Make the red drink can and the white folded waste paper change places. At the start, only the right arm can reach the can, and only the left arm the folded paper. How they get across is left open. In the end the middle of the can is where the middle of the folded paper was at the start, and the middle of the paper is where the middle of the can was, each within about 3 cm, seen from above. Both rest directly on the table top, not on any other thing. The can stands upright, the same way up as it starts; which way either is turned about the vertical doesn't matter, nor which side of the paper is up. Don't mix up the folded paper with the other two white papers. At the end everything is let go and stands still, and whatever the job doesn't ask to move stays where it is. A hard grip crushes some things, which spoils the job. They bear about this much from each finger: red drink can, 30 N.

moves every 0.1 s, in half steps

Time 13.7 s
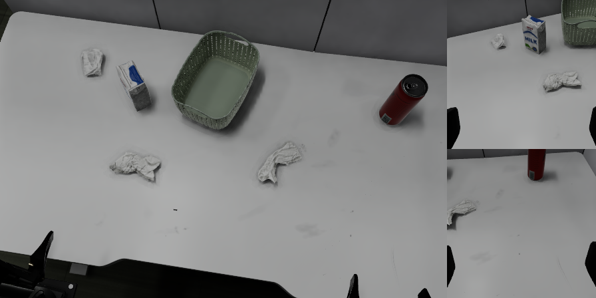C569 R564676262517547587598503480100 L420676284518553583594514470101

R507502519496500501500 L504506524496498501500
R512506539492502501500 L505512548490496499500
R519508558490502501500 L509520572486496500500
R522508567490502501500 L510526583484494500500
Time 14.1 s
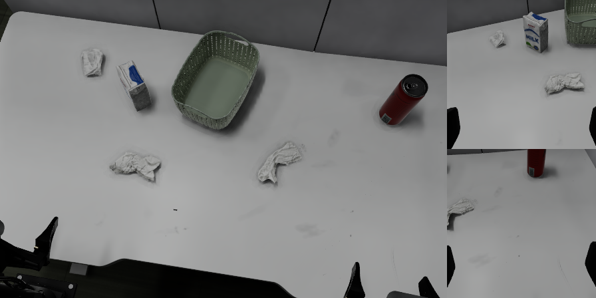C569 R566677268516551584598503479100 L420677291517557580595513471101

R522508569490502501500 L513526587484494500500
R517506548494502499500 L509518559490496499500
R518506550494502499500 L507520560488494498500
R521506558492502499500 L508522568486494498500
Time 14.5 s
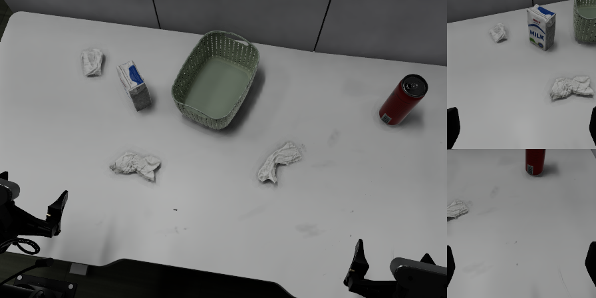C569 R569679277516557581598503478100 L422681302514564576596511473101

R524506569490502499500 L510524581484494498500
R518498554 L509510563491496497500
R518494556496502499500 L505508564491494497500
R523496561494504499500 L501512573490494498500
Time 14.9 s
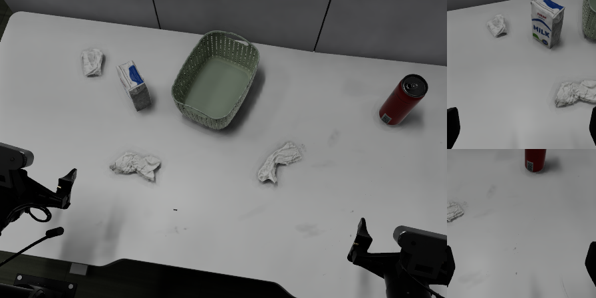C569 R572681286516562577597504477100 L423684313512570570596510474101

R527498573492502499500 L500518585488492498500
R520496556 L501512564491496497500
R522498555494502499500 L498512565491496497500
R523500561492502499500 L492518572490494498500
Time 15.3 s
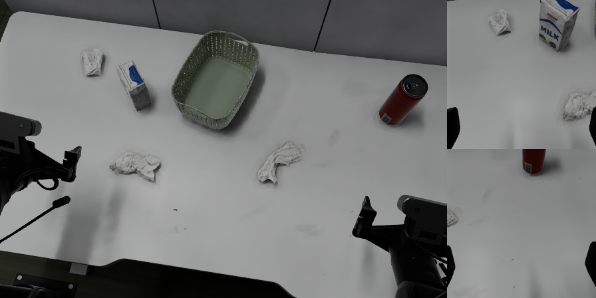C569 R575682296515567573597503476100 L422687325510575565597508476101

R527500571490502499500 L488516585490492498500
R522498553 L491514562491494497500
R524498555496502499500 L489516562491494497500
R529502560492502499500 L488518569490494499500
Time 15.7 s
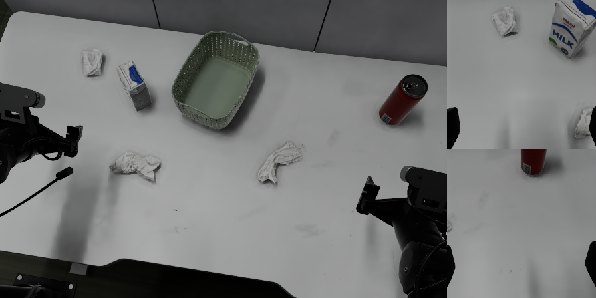C569 R578683305515572568597503475100 L421691336508580560598506479101

R533502572492504499500 L484524581488494500500
R524500553494502499500 L489518560490496499500
R524502551492502499500 L486520559488496498500
R529504558490502499500 L487526563486494498500
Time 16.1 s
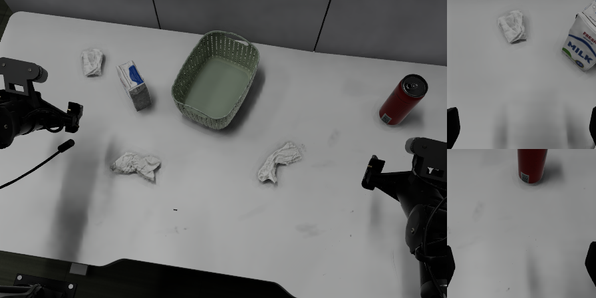C569 R581684315515575565597503475100 L418694348506583555598505481101

R534508566488502500500 L485530573484492498500
R527506547492502499500 L490524552488494498500
R525506547490502499500 L492526554488494498500
R528508552488502502500 L495532561486494498500
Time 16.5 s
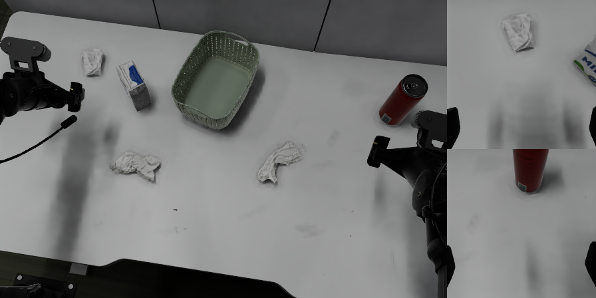C569 R585686325515578560596502474100 L417698358506586550599503483101

R534508564486502502500 L497536573484492498500
R527506545490502499500 L495528551486494500500
R525508545490502501500 L501530550486494500500
R526508551488502502500 L505534558484494500500
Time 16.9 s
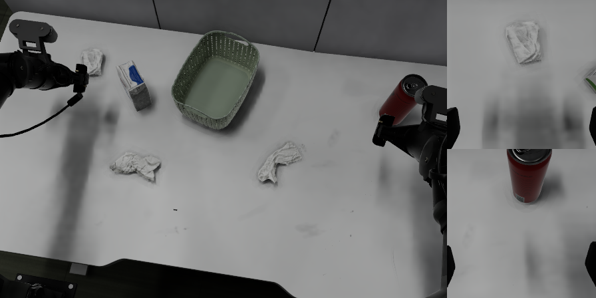C569 R588687334514582555596502473100 L417703369504590544599502486101

R531510560486502500500 L508540570484492500500
R525508543490502499500 L509532547486494500500
R524506537490502499500 L512532541488494500500
R523506535490502499500 L514530538488496500500
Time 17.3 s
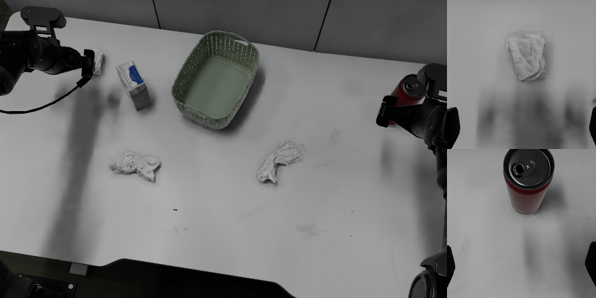C569 R591689342513585551596502472100 L418708379503592538599501490101

R523504535492502499500 L514528540488496500500
R521504529492502499500 L513526532490496499500
R520504523494502499500 L512522525490496499500
R516502516 L509516517494498499500
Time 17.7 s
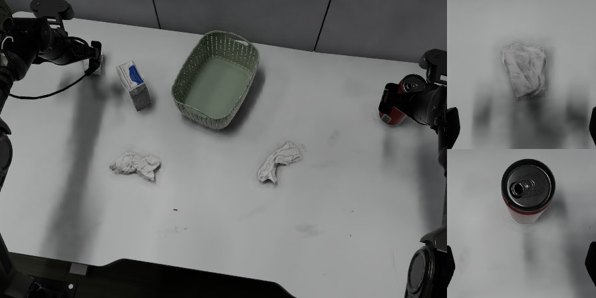C569 R593690348512587548596502472100 L419712385503594534600500491101

R516502512496502499500 L508514513494498501500
R516502510 L508512511
R516502512496502499500 L510512511494498501500
R516500512 L510512511494498499500
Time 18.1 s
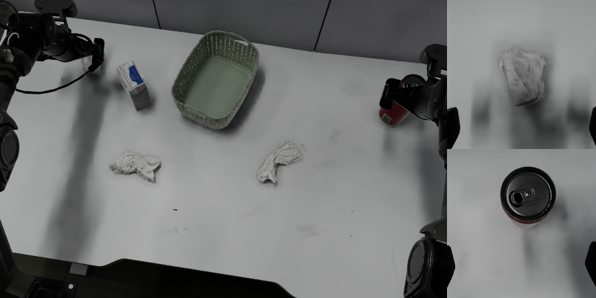C569 R594690350512588546596502472100 L420714388502595532600501492101

R516500510496502499500 L508512511494498499500
R516500510 L507512509
R513500504 L507510505
R512500500 L506506501
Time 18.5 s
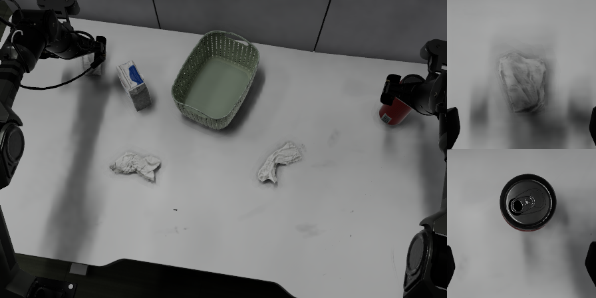C569 R594691352512588545596502472100 L420715390502595531600500493101

R512500498 L506504497
R512500498 L506502497
R512498498 L506502497
R512498498 L506502497
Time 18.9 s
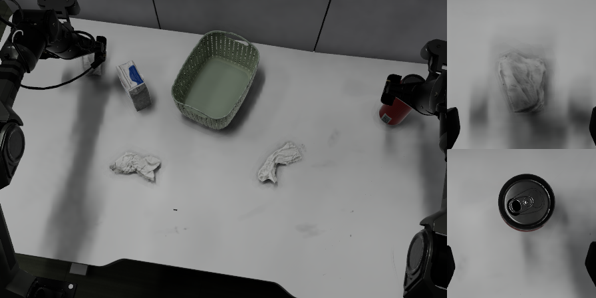C569 R595691352512588545596502472100 L420715390502595531600500493101

R508498499 L506502497
R506500499
hold
hold
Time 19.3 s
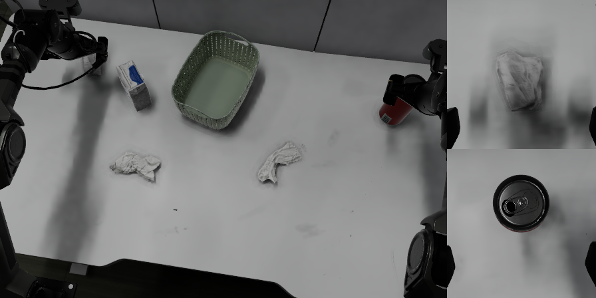C569 R596691352513589545596501471100 L421715389502595530600500493101

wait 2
R505506518 L499508510502494500500
R509514535 L499516518504486499500
R512526543 L499528533508476501500
R512536543 L499536545512470502500
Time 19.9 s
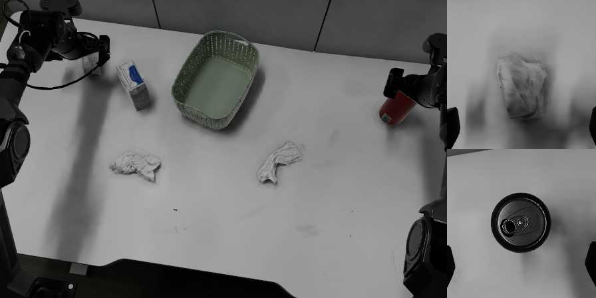C569 R597694357513589545596501471100 L421719392499595531600500502101

R512542537 L497540551514468502500
R509542531 L497540549512468502500
R505528521 L497526535510478501500
R505522518502500500478 L499524520508488501478
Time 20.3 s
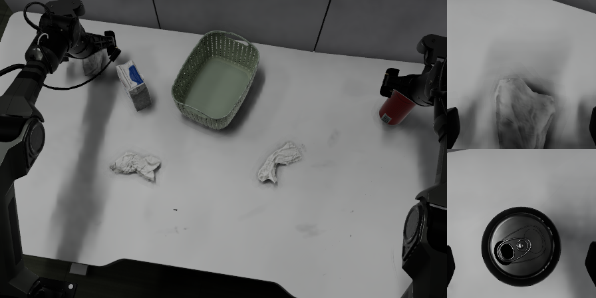C569 R599701361512590542596501471095 L421726398493594535598501518096

R504520516504500499478 L498522514506494501478
R504520514504500499489 L500524512506498501488
R502518512 L499526508
R501512508 L499516506
